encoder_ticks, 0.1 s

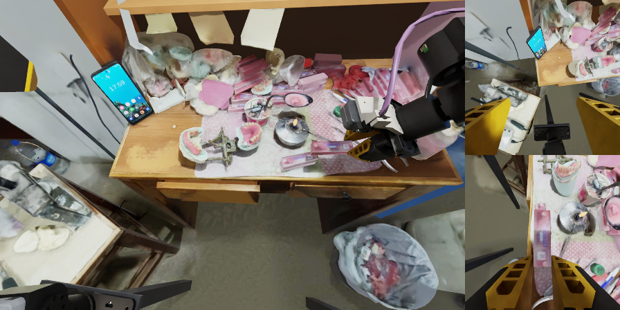R joints 8 105 78 -57 -32 -88, 343 -174 259, 3 54 -84, 99 11 10, 21. L joints 12 78 97 -83 7 12, 279 347 454, 46 -2 -89, -4 -100 0, 93. Camera 108 12 612, 48 11 -87, 12 -99 -6
2136,3240,2939,1401,1681,1042,21,2181,2931,3150,1107,2123,2186,93

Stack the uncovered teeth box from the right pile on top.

2176,3255,2954,1340,1659,945,10,2181,2931,3150,1107,2123,2186,93
